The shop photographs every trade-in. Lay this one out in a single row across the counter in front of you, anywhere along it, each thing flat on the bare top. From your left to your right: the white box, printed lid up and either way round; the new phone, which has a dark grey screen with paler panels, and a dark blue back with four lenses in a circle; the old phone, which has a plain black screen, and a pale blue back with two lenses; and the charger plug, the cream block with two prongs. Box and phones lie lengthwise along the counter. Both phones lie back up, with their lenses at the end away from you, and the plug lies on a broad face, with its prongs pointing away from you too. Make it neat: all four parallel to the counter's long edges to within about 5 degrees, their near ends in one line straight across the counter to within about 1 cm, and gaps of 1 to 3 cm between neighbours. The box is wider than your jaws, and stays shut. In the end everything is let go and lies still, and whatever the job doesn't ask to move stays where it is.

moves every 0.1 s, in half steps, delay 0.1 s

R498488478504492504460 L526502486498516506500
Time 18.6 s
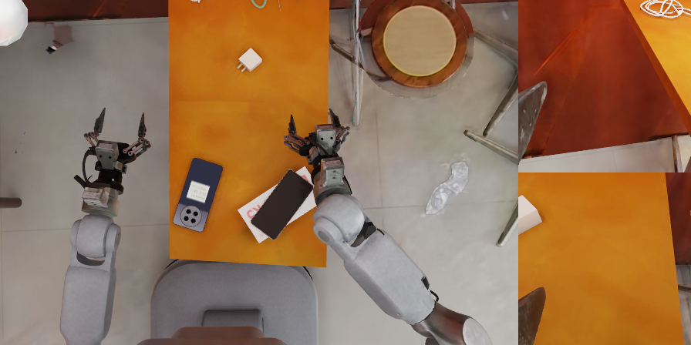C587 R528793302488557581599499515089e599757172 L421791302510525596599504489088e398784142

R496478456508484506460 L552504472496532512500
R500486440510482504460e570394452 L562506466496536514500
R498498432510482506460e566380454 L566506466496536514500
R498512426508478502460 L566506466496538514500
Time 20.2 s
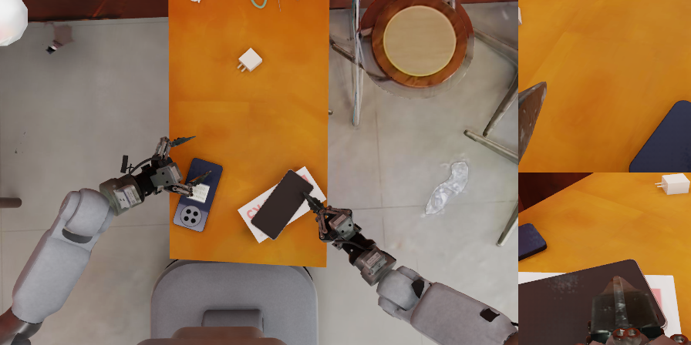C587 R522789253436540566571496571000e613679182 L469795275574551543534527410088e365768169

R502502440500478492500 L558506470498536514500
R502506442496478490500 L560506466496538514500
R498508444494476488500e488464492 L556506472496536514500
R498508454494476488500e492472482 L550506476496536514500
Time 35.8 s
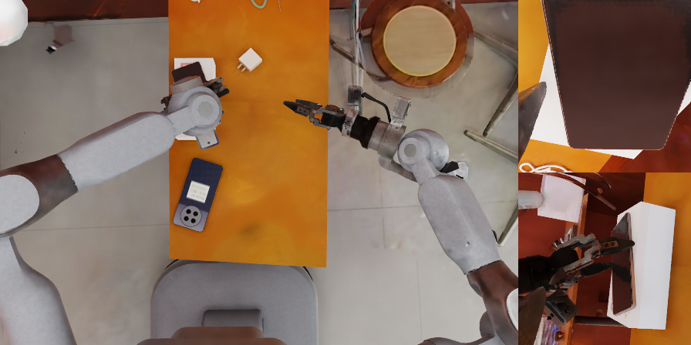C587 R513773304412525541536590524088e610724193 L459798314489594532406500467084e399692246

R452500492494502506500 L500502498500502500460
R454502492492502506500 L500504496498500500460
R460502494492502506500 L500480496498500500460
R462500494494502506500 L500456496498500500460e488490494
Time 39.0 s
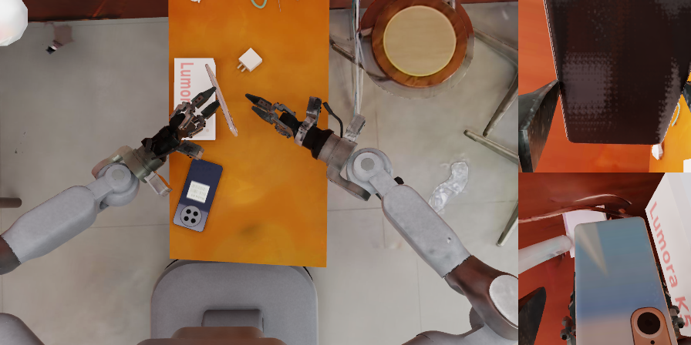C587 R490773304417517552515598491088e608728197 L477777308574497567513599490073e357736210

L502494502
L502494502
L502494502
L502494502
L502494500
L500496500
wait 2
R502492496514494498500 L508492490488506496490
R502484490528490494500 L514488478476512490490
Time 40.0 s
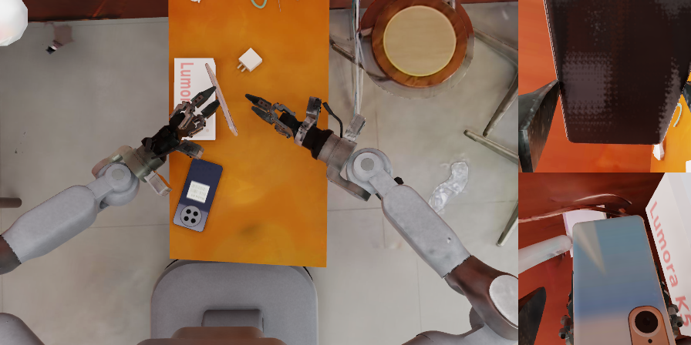C587 R490772303416516552515599493088e608728197 L477777308575498566514598488073e357735210

R508486494532490494500 L516482474472514486490
R508486494532488494500 L516486474472516486490
R508488494532488492500 L514486478472516488490
R504488494532488494500 L512486484472514488490
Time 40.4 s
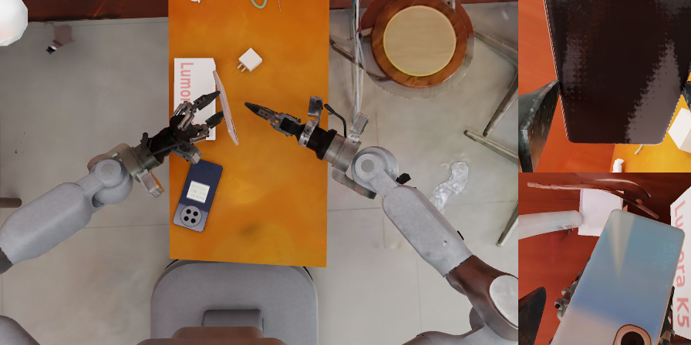C587 R490768300412508546519596519088e607729197 L480775303582504558520592466073e355732209

R504486496532490494500 L510486484472514488490
R504488496532490494500 L510492486470516488490
R504488496534488494500 L504492492472514488490
R504490498534488492500 L504492494472514488490
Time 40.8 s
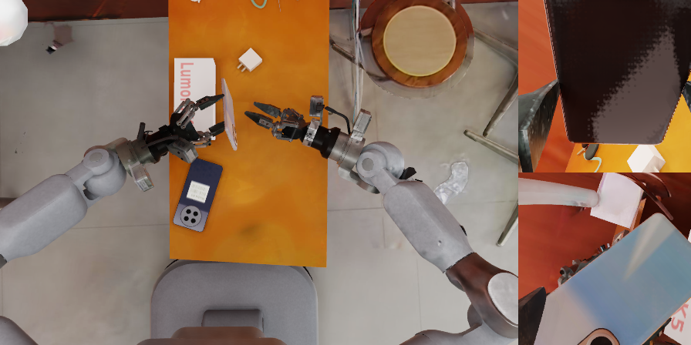C587 R491765298408502539520587544088e607729198 L483773299588507547524579443073e354730209

R506490500532488492500 L506494492472514488490
R504488500534488494500 L504496494472514488490e508508506
R504488500534490494500e490514512 L502500494470516488490e510512506
R504490500532488494500 L502498496470514488490
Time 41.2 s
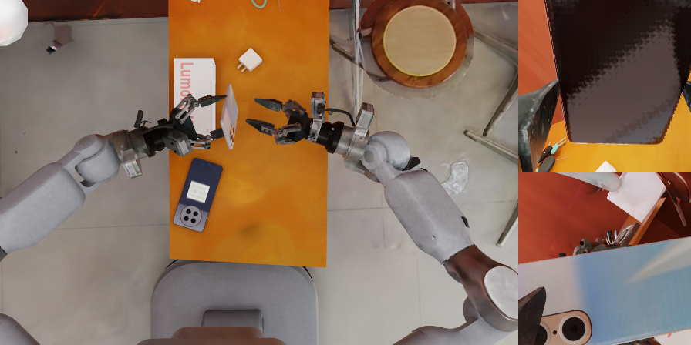C587 R491764296405498530519572567088e605730201 L484771297593508535523562425073e356729212

R504488500532488494500 L500498498472514490490
R504490502534490494500 L502498498472514488490
R504488502534488494500 L500502500470514488490e520524512
R504490502534488494500 L500506496470514490490e522532510
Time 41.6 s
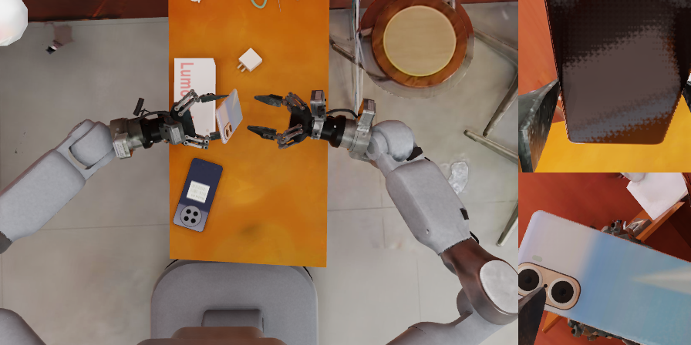C587 R492762295402496520515552584088e603732203 L485770295597505522519541411073e359731215

R504488504534490494500 L500502500470512488490
R502490502534488494500 L500500498470514488490
R502488502534488494500 L500504498470514488490
R502490504534488494500 L500504500470514488490
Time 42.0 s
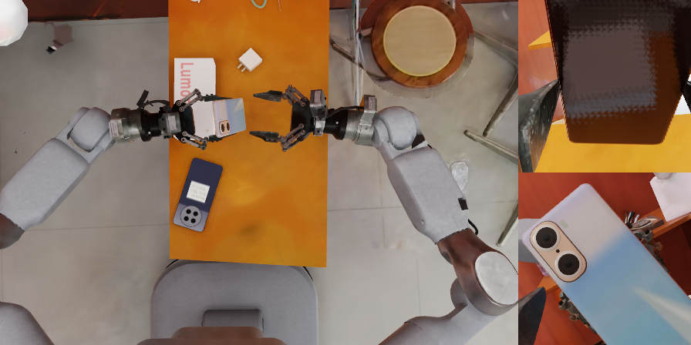C587 R492761294400497509508529595088e600732208 L486769294599499511511518402073e364736218

R502490504534488494500 L500504498470514488490e532534512
R502490504534488494500 L500502500470514490490e534534510
R502492504520494496500 L498502504482506494490
R502494508506500500500 L498502506
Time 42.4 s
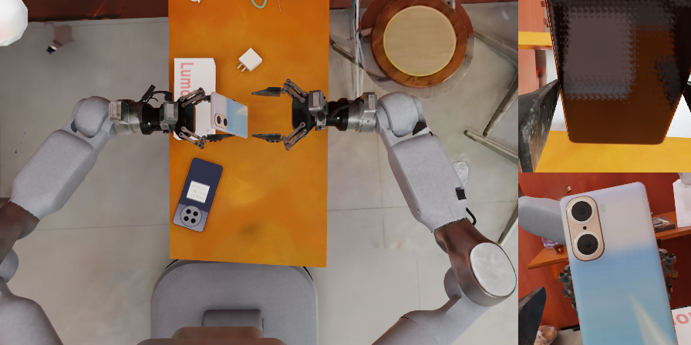C587 R492760294400500500500506600088e598732212 L486769293600493501501497400073e369741221

R502498504
hold
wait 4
R478504500502500498500
R462508502504498498500
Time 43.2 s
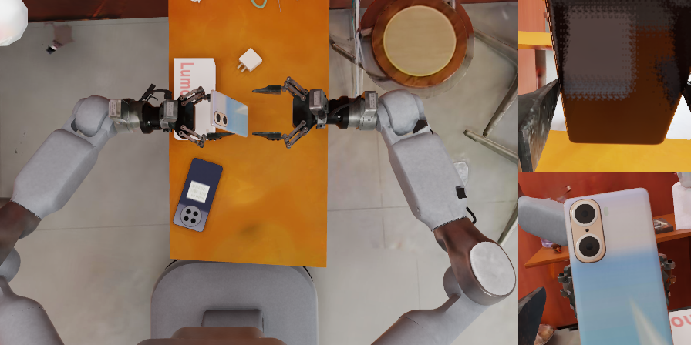C587 R492760295400501501501504600088e597733212 L486769293600492502501496400073e370741221

R460506496
R468510498
R476512498
R476512494502500500500
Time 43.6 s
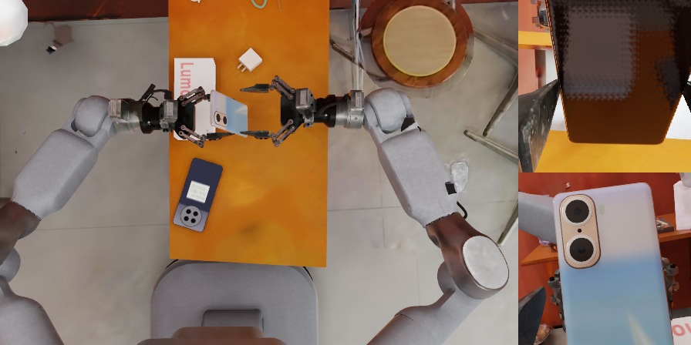C587 R486761295400501500500503600088e595734214 L486769293600492502501496400073e370741221

R482512494
R484510494
R484510496
R486508496
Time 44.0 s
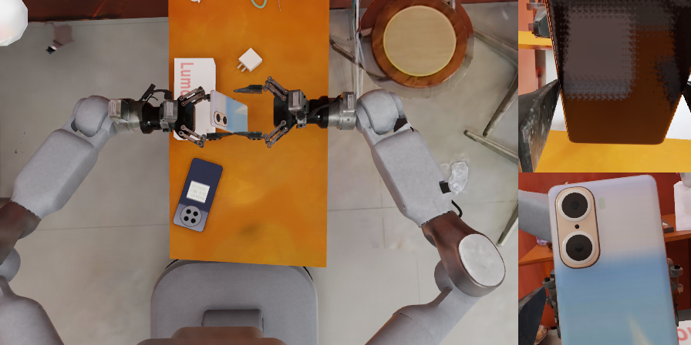C587 R482762295400501501501501600088e594735215 L486769293600492502501496400073e370741221

R488508496
R488510496
R492508496
R496506496
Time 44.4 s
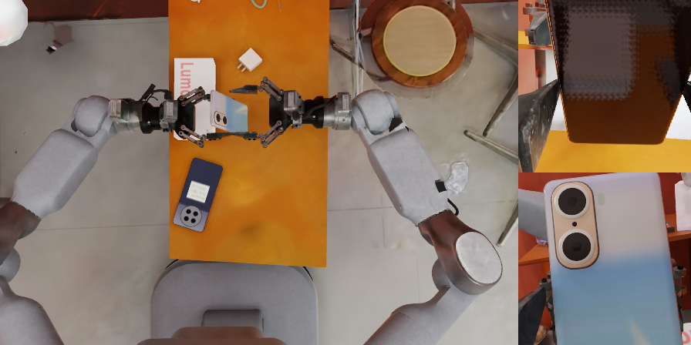C587 R480763295400501501501501600088e593735216 L486769293600492502501496400073e370741221

R498504496
R498504496
R498504496
R500504498
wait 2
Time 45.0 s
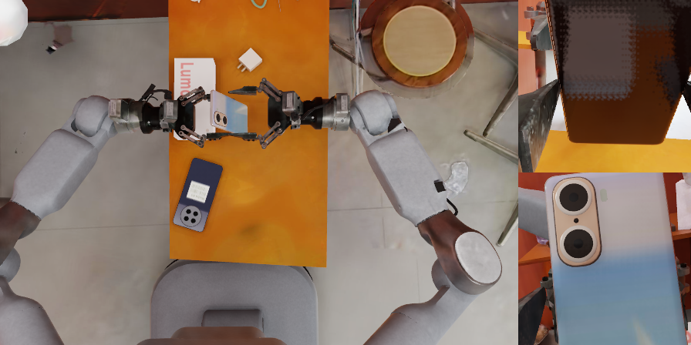C587 R480764295400501500500502600088e593735216 L486769293600492502501496400073e370741221

R500502498500500500460
R500502498500500500460
R500502500500500500460
R500500500500500500460
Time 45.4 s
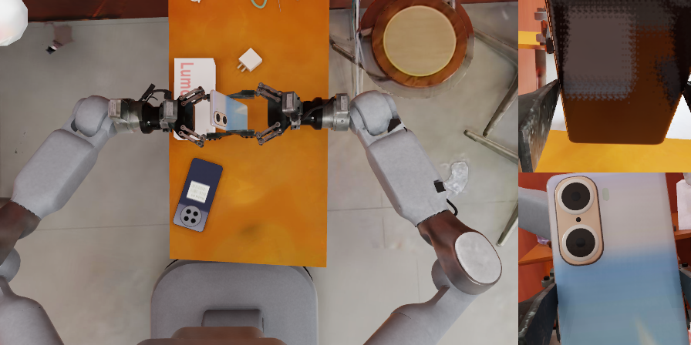C587 R480764294400501500500502600074e593736216 L486769293600492502501496400073e370741221

R500500500500500500460
R500500500500500500460
hold
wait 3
L500500498500500500515
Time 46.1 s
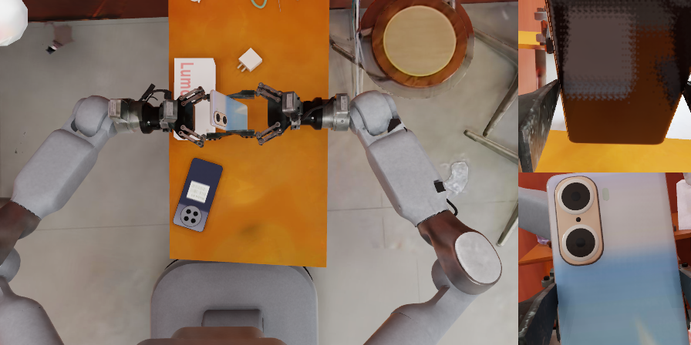C587 R480764294400501500500502600074e593736216 L486769293600492502501496400073e370741221

L500500498500500500515
L500500500500500500514
L500502500500500500506
hold
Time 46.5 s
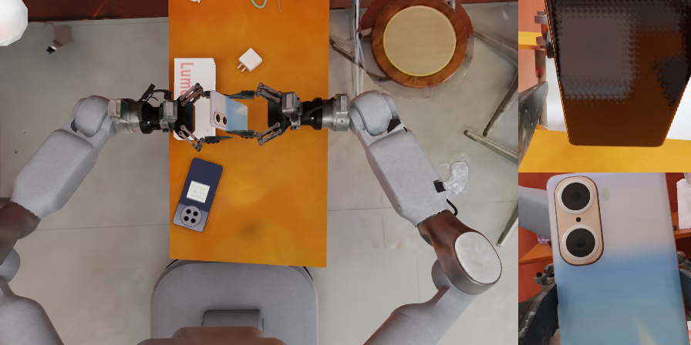C587 R480764294400501500500502600074e593736216 L486769293600492502501496400087e370741220

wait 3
L480512500
L458522498
L438528504496490504500
L432528506494482508500
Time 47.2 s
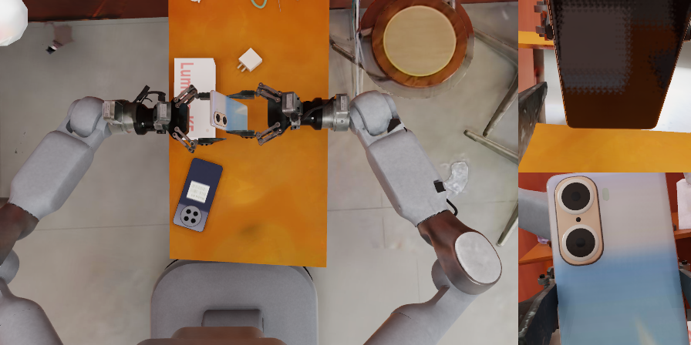C587 R480764294400501500500502600074e594735215 L481771293600492503502496400088e368741218

R510514506492510492490 L432522498492476510500
R520528512486522484490 L438522492490472512500
R526536506482526482490 L438520486490472514500
R524536502482526482490 L440518484490472514500e442472422
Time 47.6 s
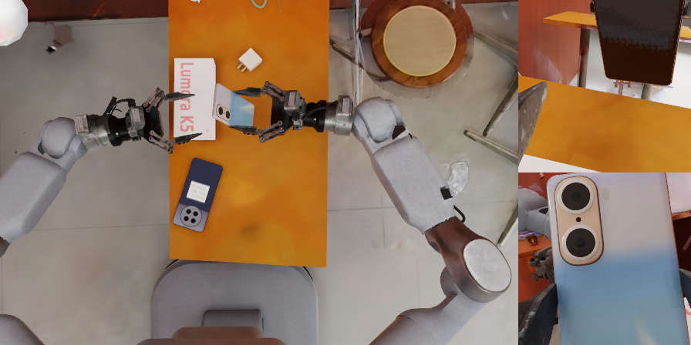C587 R483767298401508512512508599074e597733212 L465775296597500524524492403088e356737206

R522536500482524480490 L440514486490470514500e448470422
R522534500482524480490 L440506488490470512500
R522532502482526482490 L448500490490470512500
R522530504482526482490 L454502490490470514500
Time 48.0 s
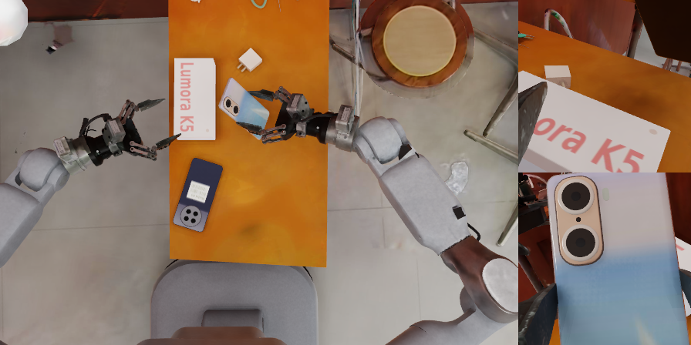C587 R488775300408525530534518592074e604728204 L451778296588513546547488413088e345729191

R520532504482524482490 L466502488492472514500
R520530504484524482490 L472504488492472512500
R520530504484526482490 L480504488490470512500
R520530504484526482490 L484506488488470512500
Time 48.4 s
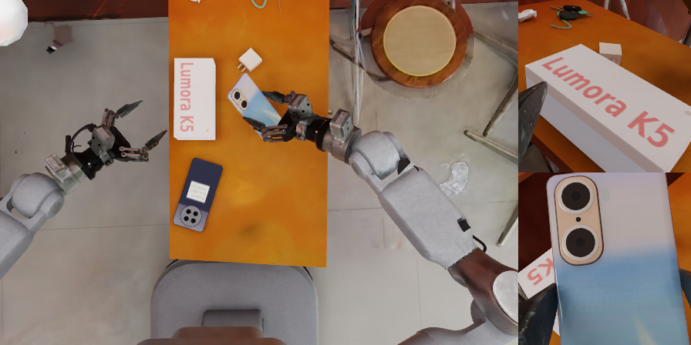C587 R494783303420542543555524580074e607725200 L441779297572524565568490428088e340722181

R518528506484524482490 L492502484490472512500
R518526508484524482490 L494504486490470514500
R518526510484524482490 L498504486490470512500
R514526508484524482490 L502500488490472512500
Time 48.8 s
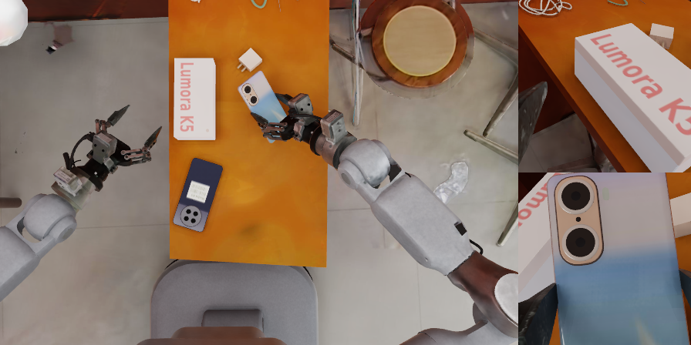C587 R500791305437558551574524563074e607725201 L436780297551536578585493448088e339719178

R514526510484526482490 L500500490490472512500
R512526510484526482490 L502492494492472512500
R510526510484524482490 L500494496492470512500e516540532
R510526510484524484490e474496548 L500492496492470512500e522548540
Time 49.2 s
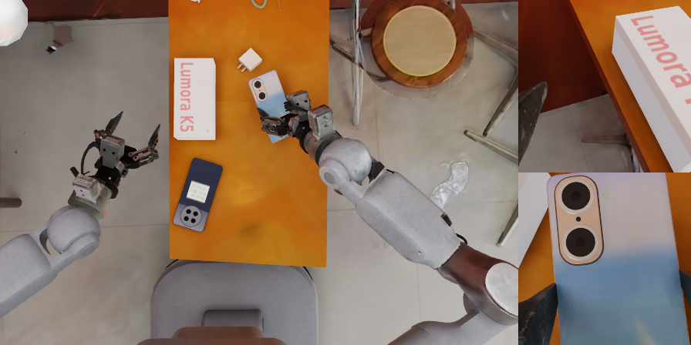C587 R506798307458573553588520543074e604727206 L433781296527546584595499470088e341722182

R510526510484526482490e468490554 L506496494496484506500
R514526510486526480490 L512494496
R504520508486524482490
R504522508484526480490
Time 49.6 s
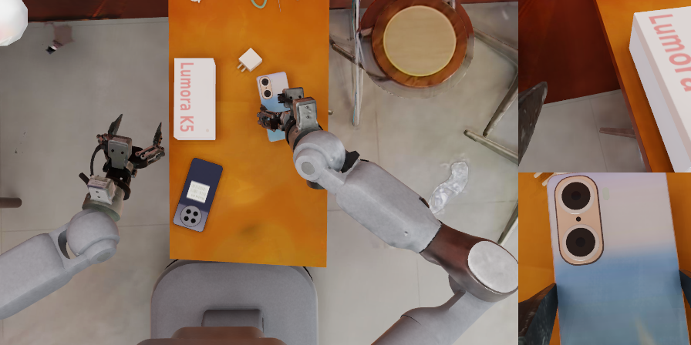C587 R509804308478584550597512522074e597727216 L434780296517549585598502480088e343728186

R500518508484526480490e444486568
R498516508484526482490e442478566
R504514512492514488490
R502518510498504494490
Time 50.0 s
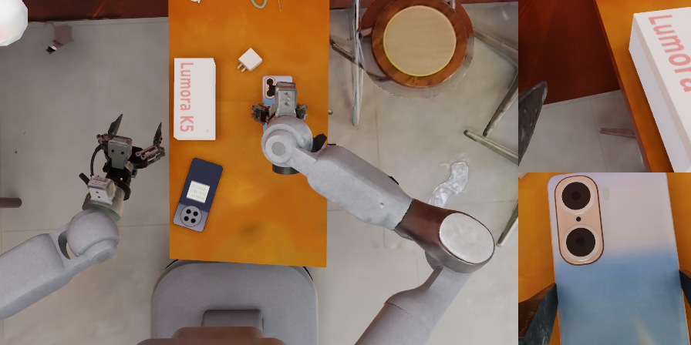C587 R509808308498591541600501503074e587726227 L434780296517549586598502480088e343728186

R508522504
R502520500e496490506
R502518500e500484506
R504512502
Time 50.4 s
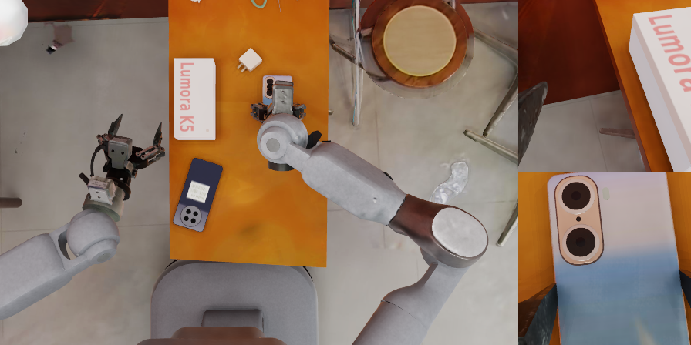C587 R510812309500591541600500501074e584726229 L434780296517549586598502480088e343728186

R504512502
R502512502
R502514500
R502514500
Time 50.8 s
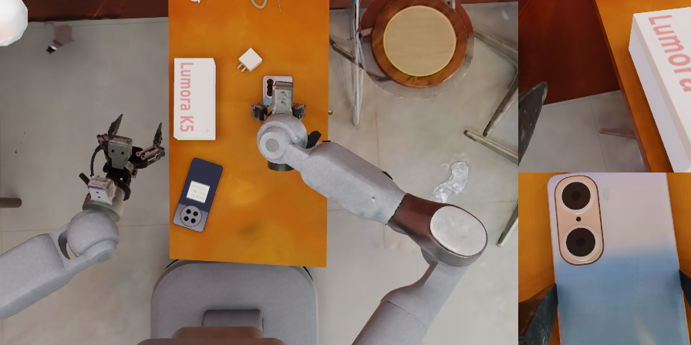C587 R510814309500591541600499501074e584725230 L434780296517549586598502480088e343728186

R502510500e500490504
R502506500e500488504
R502506498
R502506498
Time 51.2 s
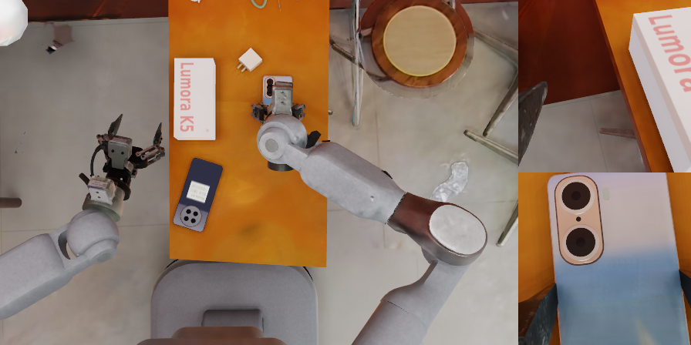C587 R510814309500591541600499501074e584724230 L434780296517549586598502480088e343728186

R502506498
R502506498
R502506498
R502506498
R502506496500500500516
R502506496500500500516
R504506496498500500514
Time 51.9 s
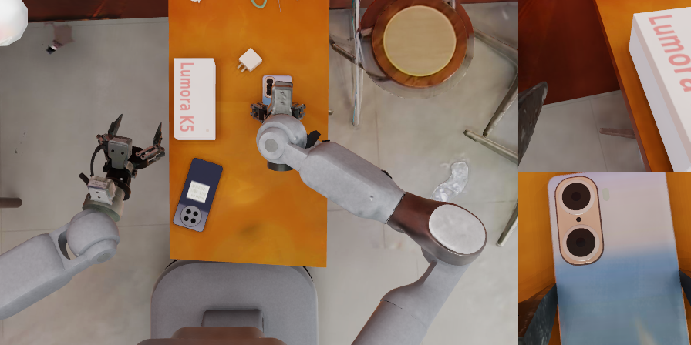C587 R510815310500591541600499501079e584724231 L434780296517549586598502480088e343728186

R502502498498500500505
hold
hold
hold
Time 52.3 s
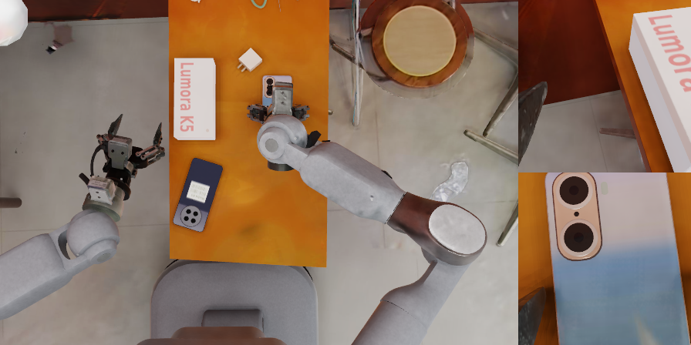C587 R510815309500591541600500501088e584724231 L434780296517549586598502480088e343728186

R502474500
R502448500
R486430528508488502500
R472428550512478502500
R470448556512476502500
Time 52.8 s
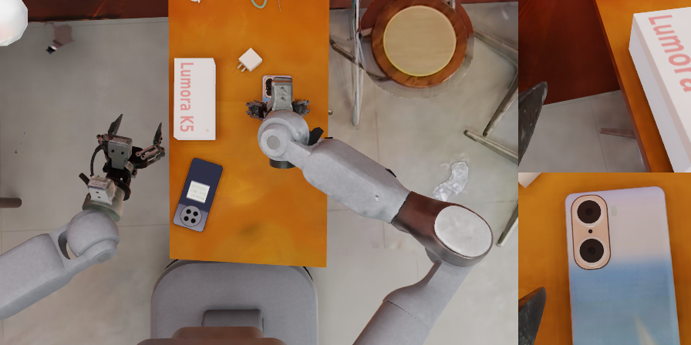C587 R508806311497591542600500507088e584720231 L434780296517549586598502480088e343728186

R468466562512476502500e486466518
R474484552508476502500e484462520
R482490548506474498500
R488494540504476498500
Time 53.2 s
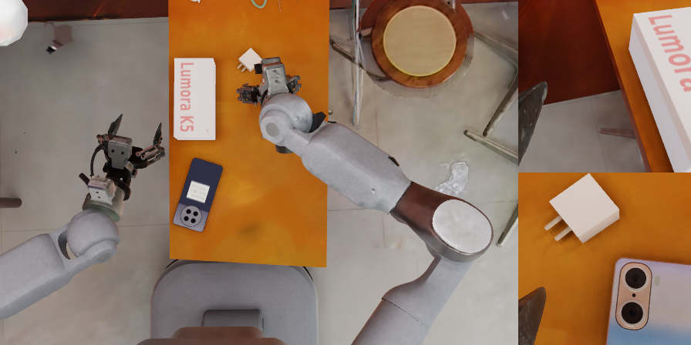C587 R501800322487588547597501526088e582714234 L434780296517549586598502480088e343728186

R486496534502476498500
R490496528500476498500e480452518
R490496524500478496500e476436522
R502492526500478492500
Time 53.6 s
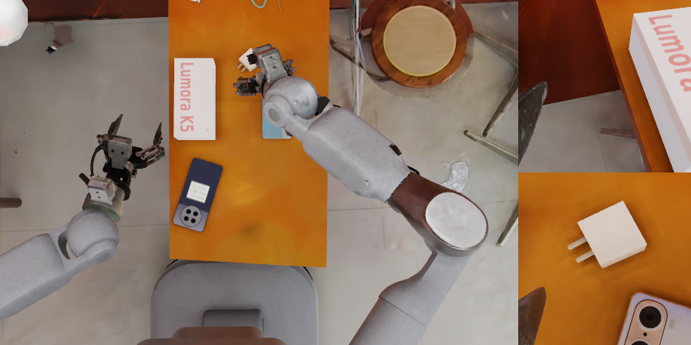C587 R498800328478587544590501543088e579709237 L434780296517549586598502480088e343728186

R500496520496478494500
R504496520496480492500
R504496518496480490500
R502496516494482492500e440432522
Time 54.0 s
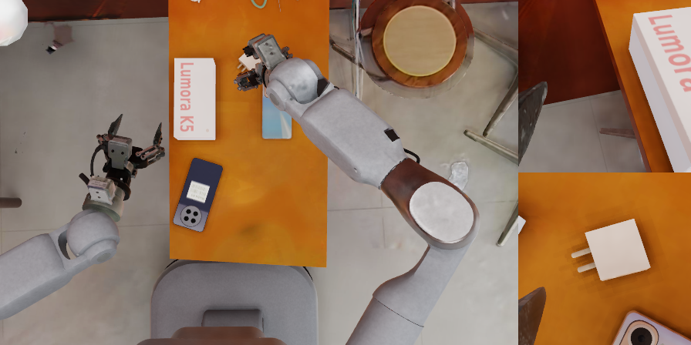C587 R496800331475590537582500558088e571697241 L434780296517549586598502480088e343728186

R504496516492482490500e434438522
R510494520492482488500
R506496520492484490500
R506498514496492494500e452474512
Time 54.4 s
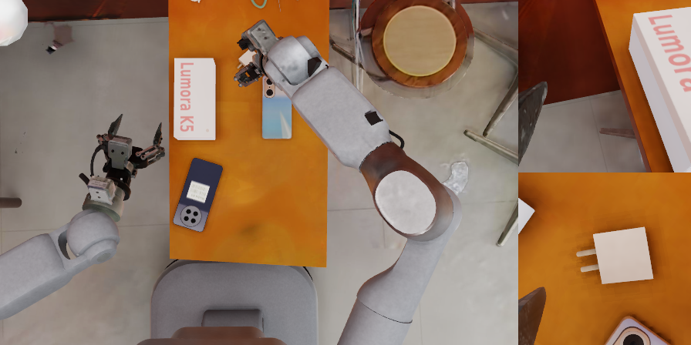C587 R495800332475593526573501568088e560687245 L434780296517549586598502480088e343728186

R508498508e476484504
R508498504
hold
hold
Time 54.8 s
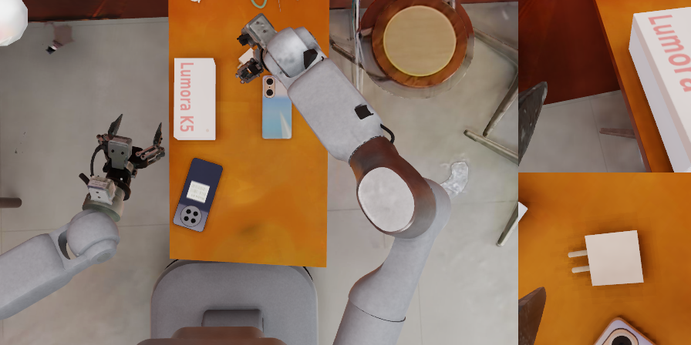C587 R496799334476594525572500570088e554684246 L434780296517549586598502480088e343728186

hold
hold
R500520500500500498478
R500538498500500498478
R500544494500500498484
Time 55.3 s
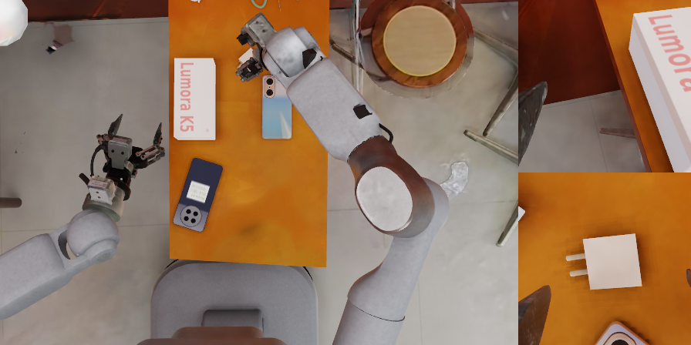C587 R496801334476594525572499570077e553685247 L434780296517549586598502480088e343728186

R502538496500500500495e474500506
R500530498e470494506
R512524500
R506518502
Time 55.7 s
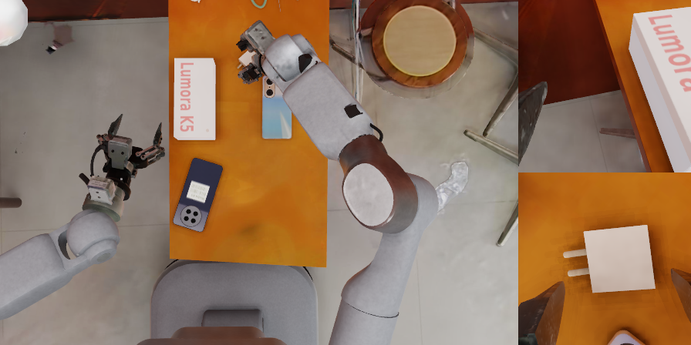C587 R496808334476594525572499570067e550686248 L434780296517549586598502480088e343728186

R502520498
R500520496e482502504
R502516498e480496504
R504512500
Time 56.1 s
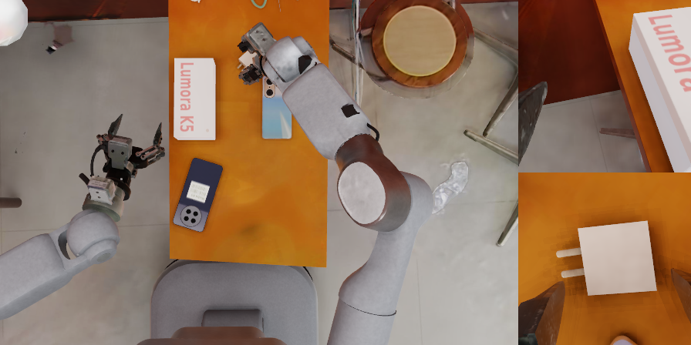C587 R496811334476594525572500570067e548687249 L434780296517549586598502480088e343728186

R504510502
R500508500
R500508496
R500504498
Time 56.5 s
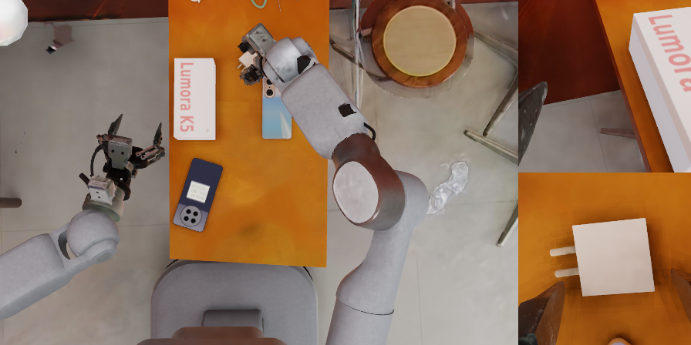C587 R496812334477594526572499570067e547687249 L434780296517549586598502480088e343728186

R500504498
R500504498
R500504498
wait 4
R500500500500500500460
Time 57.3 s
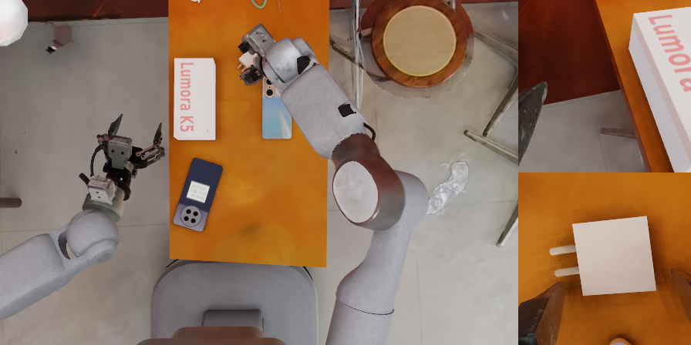C587 R496813334477594525572499570067e547688249 L434780296517549586598502480088e343728186

R500500500500500500460
R500500500500500500460
R500500500500500500461
R500500500500500500461
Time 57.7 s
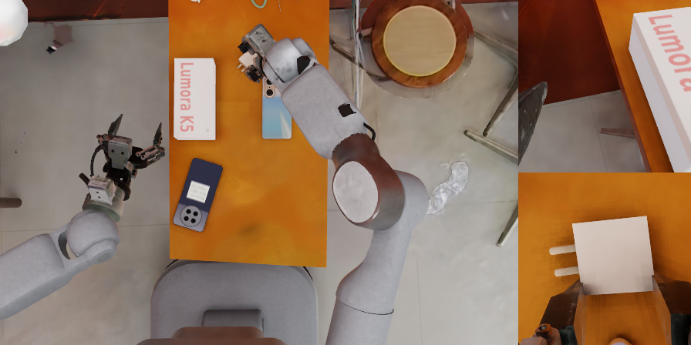C587 R496813334477594525572499570040e547688249 L434780296517549586598502480088e343728186

R500500500500500500461
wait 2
R500484500
R500470500
R502450498502488496490
